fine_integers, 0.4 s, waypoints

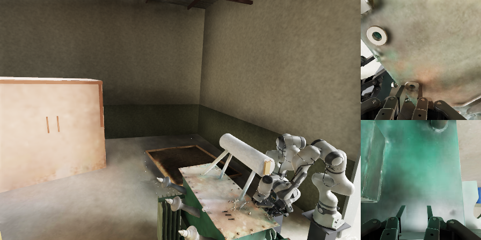R 385 61 -60, 93 9 -35, -10 100 0, 35. L 453 25 15, -16 -34 -93, 90 -43 0, 24. Camera 1491 1113 1097, -31 -92 -26, -95 32 0
38473,6090,-6040,-926,19233,646,3532,45284,2496,1466,24472,15510,-4756,2383

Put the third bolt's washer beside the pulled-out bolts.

38484,6083,-6047,-924,19232,643,3563,46279,2582,4290,24469,15512,-4754,0
